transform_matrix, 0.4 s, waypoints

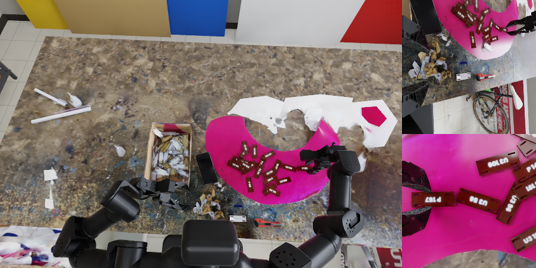R 480 -527 13, 0 9 -100, 100 4 0, 27. L 258 78 193, -4 -73 -68, -100 5 0, 50. Camera 75 15 1280, 41 2 -91, 5 -100 0
right matrix: -0.038 0.999 -0.001 0.480 0.995 0.038 0.088 -0.527 0.088 0.002 -0.996 0.013; gripper: 0.027
left matrix: -0.032 -0.999 -0.035 0.258 -0.683 0.048 -0.729 0.078 0.730 0.001 -0.684 0.193; gripper: 0.050

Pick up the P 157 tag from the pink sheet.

right matrix: -0.039 0.999 0.000 0.478 0.995 0.039 0.089 -0.527 0.088 0.004 -0.996 0.018; gripper: 0.014
left matrix: -0.031 -0.999 -0.037 0.258 -0.683 0.048 -0.729 0.078 0.730 0.002 -0.684 0.193
